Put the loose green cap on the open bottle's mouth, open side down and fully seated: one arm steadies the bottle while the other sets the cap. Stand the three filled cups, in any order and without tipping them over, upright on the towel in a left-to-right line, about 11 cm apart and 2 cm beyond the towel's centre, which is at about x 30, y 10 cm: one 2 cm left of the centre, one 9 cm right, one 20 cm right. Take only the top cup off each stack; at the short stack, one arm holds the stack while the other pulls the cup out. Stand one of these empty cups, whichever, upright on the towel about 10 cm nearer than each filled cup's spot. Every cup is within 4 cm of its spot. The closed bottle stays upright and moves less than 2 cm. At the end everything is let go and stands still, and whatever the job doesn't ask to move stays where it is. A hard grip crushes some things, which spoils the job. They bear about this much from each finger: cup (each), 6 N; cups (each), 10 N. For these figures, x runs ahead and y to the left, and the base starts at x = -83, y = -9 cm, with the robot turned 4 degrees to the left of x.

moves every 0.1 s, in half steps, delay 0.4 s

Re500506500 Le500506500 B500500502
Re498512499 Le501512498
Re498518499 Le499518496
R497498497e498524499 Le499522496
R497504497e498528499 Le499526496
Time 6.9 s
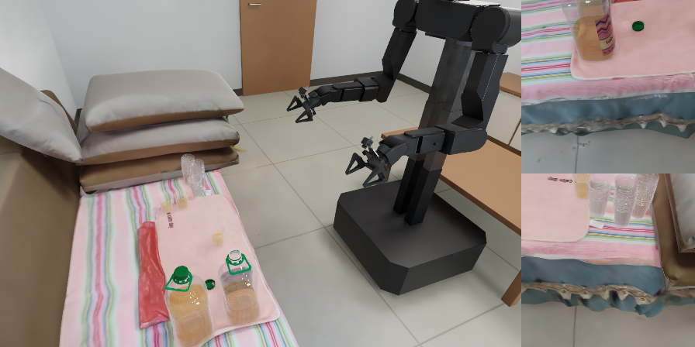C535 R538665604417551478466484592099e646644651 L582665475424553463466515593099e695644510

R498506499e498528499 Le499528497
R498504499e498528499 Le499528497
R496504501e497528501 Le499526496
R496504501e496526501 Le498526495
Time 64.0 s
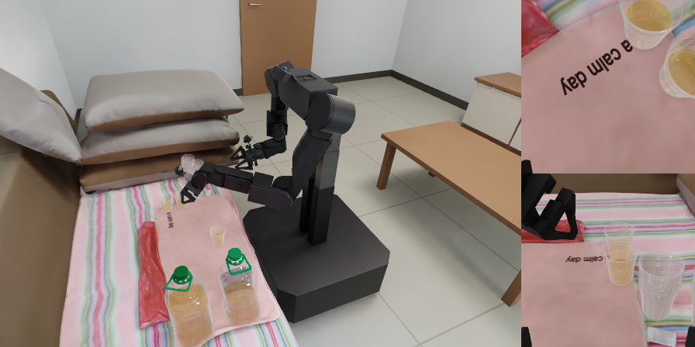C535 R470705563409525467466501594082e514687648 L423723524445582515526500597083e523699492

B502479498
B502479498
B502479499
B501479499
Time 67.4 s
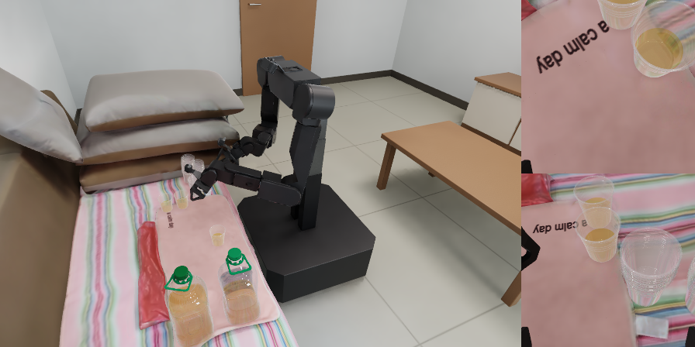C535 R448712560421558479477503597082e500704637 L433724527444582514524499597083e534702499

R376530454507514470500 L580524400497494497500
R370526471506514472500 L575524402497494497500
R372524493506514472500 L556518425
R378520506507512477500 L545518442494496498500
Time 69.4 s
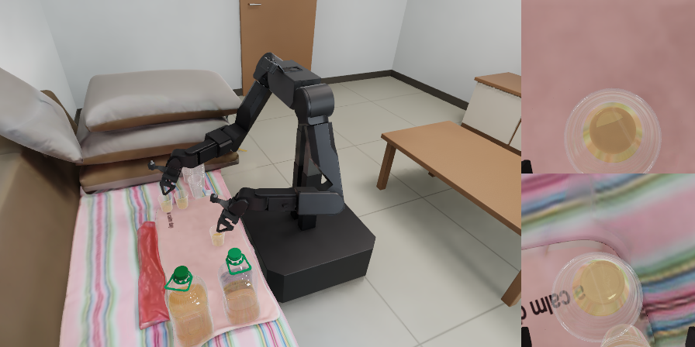C535 R395728543460592499498500600082e460687601 L462732490443582508516501599083e568694479

R492556488 L482550504
R493562485500502494500 L476558508
R493554491500502494500 L469546514
R491548496500502494500 L465536519
R494540500 L471530521
R497534497498502495500 L473528515
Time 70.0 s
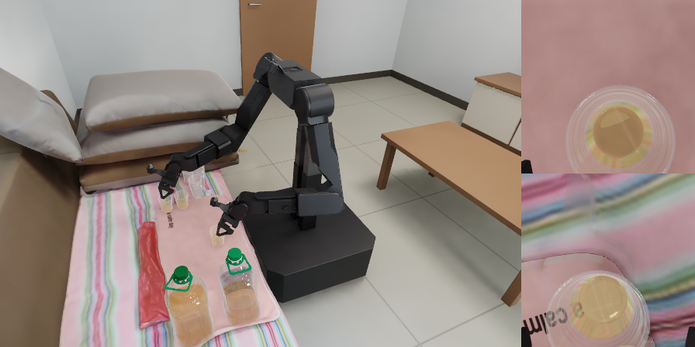C535 R392734543457590499497500600082e460686599 L461737489443582507516502599083e567694479

R504520491e490492492 L479518516
R508510490e491494495 L484510515
R499500497504498501475 L485504516504500501474
R497502501502500501475 L485502518504500501474
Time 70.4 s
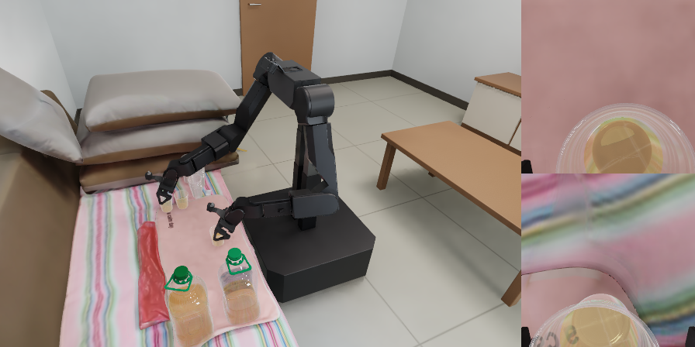C535 R389742543458591500498499600082e459685595 L458743489444582507516502599083e563695480

R499504502500500500486 L488502515502502501486
R499504502 L495502507
R501504503
hold
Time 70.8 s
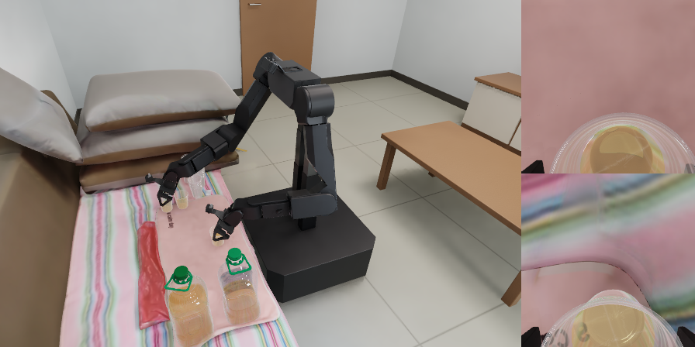C535 R390743541460592498498501600065e458683595 L456744490444582508515501599065e562696481

R502488501 L498486499
R503472499 L498470499
R496462499 L499460502
R494462504 L496452500
R491478514 L497466497
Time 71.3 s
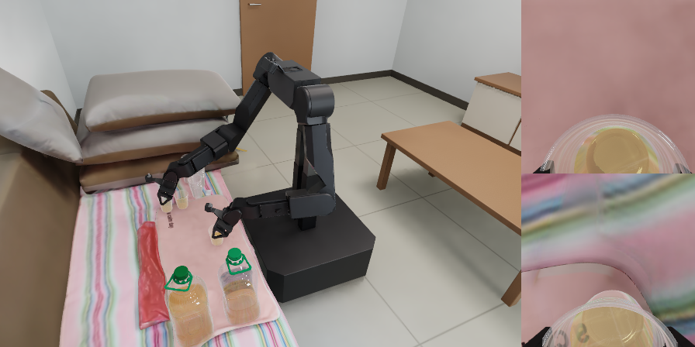C535 R390743541461592499498501600058e458683595 L456744491444582509516501599059e560696481

R491492512 L498482495
R496502511 L500492494
R496502509 L500492494
R496502509 L500494494
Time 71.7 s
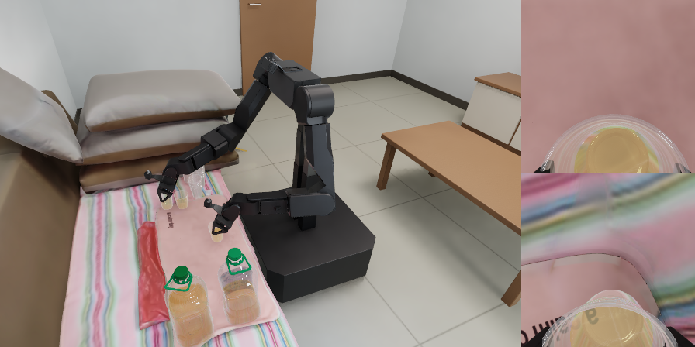C535 R391738539462592498498501600058e458683595 L456740492445583509517501599059e560696481

R496502509 L500492494
R498502506 L502496494
L502498494
L505502493
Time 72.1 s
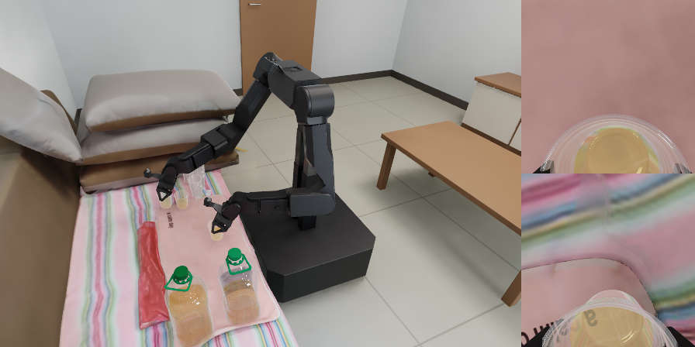C535 R390736540460592498498501600058e457683596 L455738493445583509517500598059e560696481

L505502493
L504504495
L503504499
L502504501
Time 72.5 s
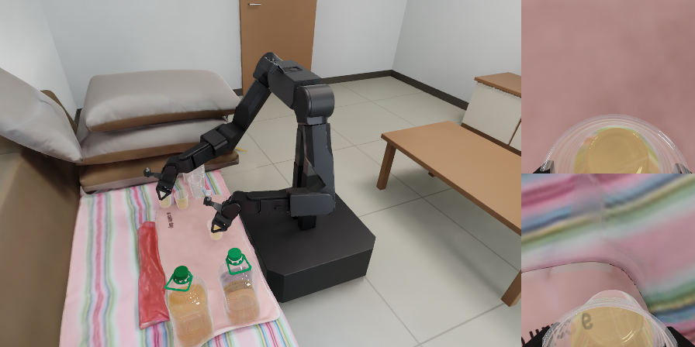C535 R389736541460592498498501600058e457683597 L455737492444582510517500599059e560696481

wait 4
R504502482500496500500
R510500463500490500500
R533502434501480498500 L493500485
R548498411501472498500 L484498468
R574494393498460499500 L472498432
R590494397496454499500 L462498409
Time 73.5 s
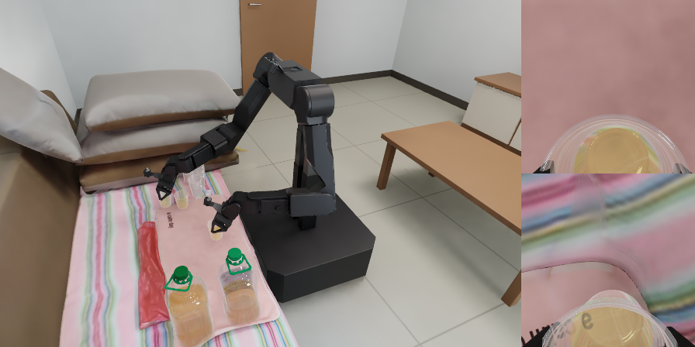C535 R390736540460592498497501600058e457683596 L455737492444582509517501599059e560695480

R599500418496452499500e519522507 L458506395496494499500
R610512434497450497500e519524518 L459512397
R606514461498458499500 L471526423
R589518497500474500500 L482536440
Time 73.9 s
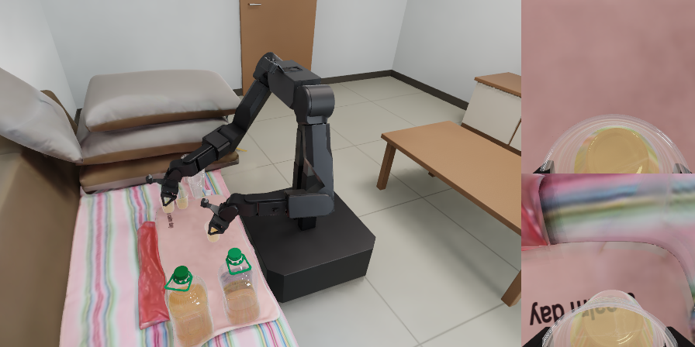C535 R397735528460591492476498597058e458683593 L452736486443582511518500598059e558694477

R573530510501482498500 L497546469
R559532507498486499500 L501548485
R530532505498492499500 L503542497
R513538505 L499534502
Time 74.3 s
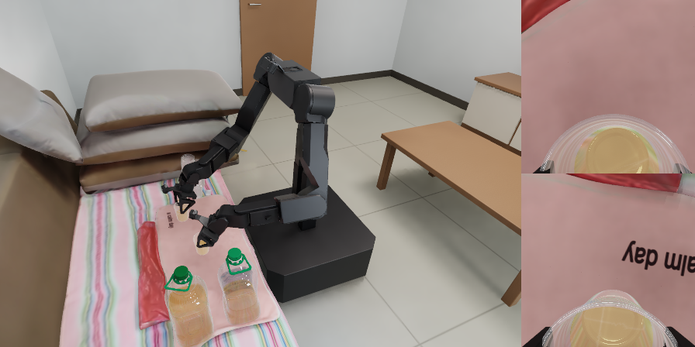C535 R417735515465591479448500585058e463687595 L444736470442581509516501599059e550689470

R504538506 L496522505
R505540508 L493512506
R509530505e499500497 L493508506501502498520
R510520502e497500497 L493508506501502498520
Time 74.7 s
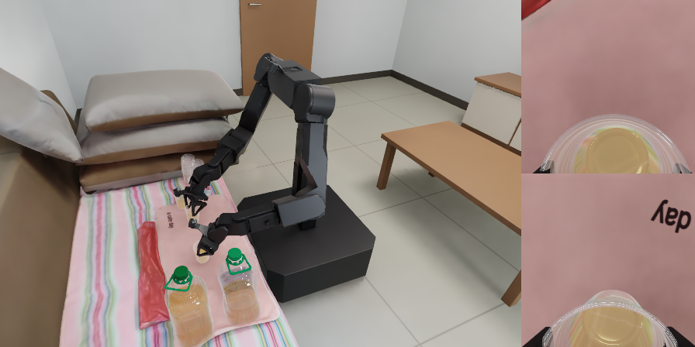C535 R426739516467591475441501581058e467691600 L445742466442581509515500599059e549689469

R504512501 L495508507500502500513
R500512506 L496512509
R500512506 L500510506
R499508504 L498508506
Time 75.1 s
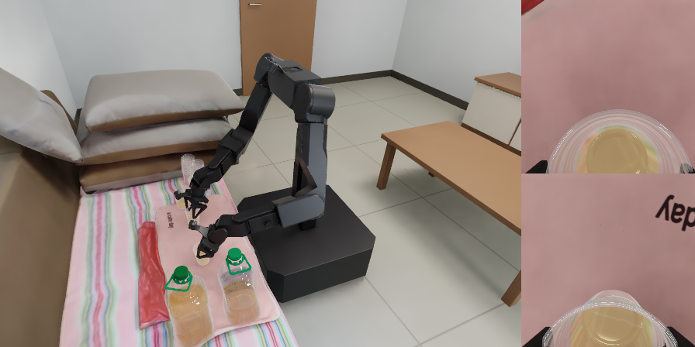C535 R427743516468591475441501580058e467692600 L445743465443582509515500599071e548689469

R499506504 L495504507
R499506504500502500522 L504484506
R499506504502502501522 L511464504
R503484503500500500514 L514440507
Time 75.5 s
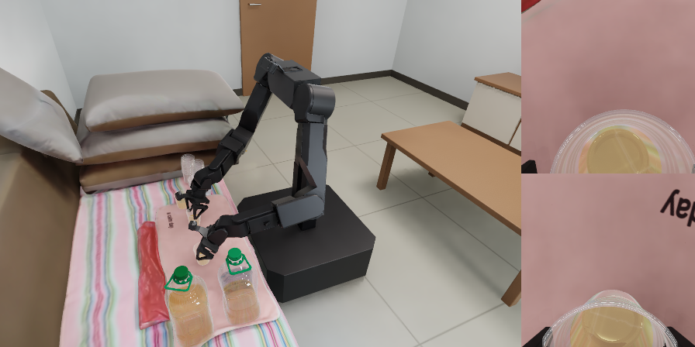C535 R427744516468591475440501580058e467691600 L445744465443582508516501599078e548688469

R509460505 L521432506
R512436509 L506444530497516501500
R519424507496498505500 L483456558497530503500
R531432520490508520500 L458470585499536502500
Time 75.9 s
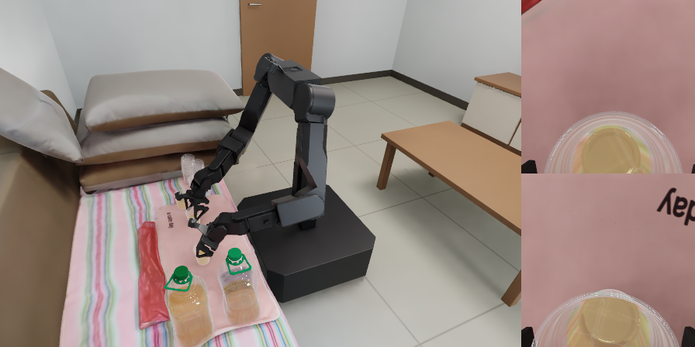C535 R427744517468592476441501581079e467691600 L445740467444583510517500599078e548688469

R539444532487516536500e527526542 L444472597500536504500
R566478546486518531500e548538548 L439482612505540504500
R566492551489516530500 L445496618504544501500
R559492548489520530500 L447504606503542499500
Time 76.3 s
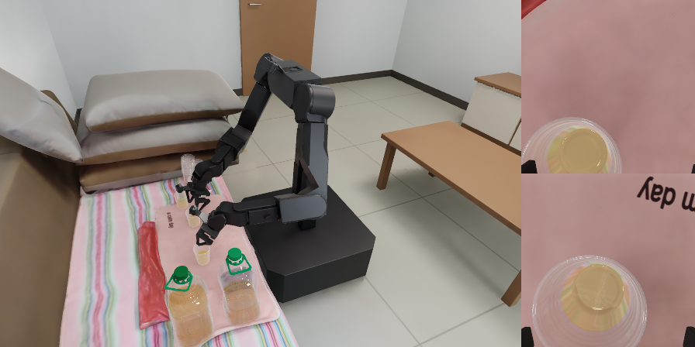C535 R428734521465591479444498583080e466692604 L445732475447583515529501596078e548688468

R554490544487522534500 L447504602503540499500
R556496545487522534500 L444504603501538498500
R560500550487522534500 L445506605501538498500
R561502549487524534500 L447506606501540498500
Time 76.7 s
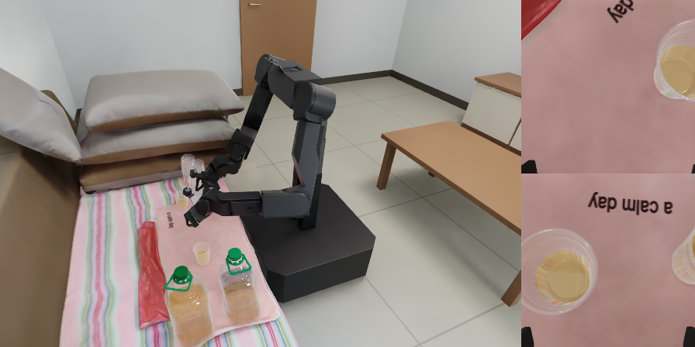C535 R435728532439577481461492592080e474697612 L434728496452582531556501583078e533687470

R558500545487524534500e623532508 L447510602501538498500
R558502545488524532500e635526506 L449510594501534498500
R566510553484530524500 L455514592500532496500
R552510543488524519500 L466514568500524496500
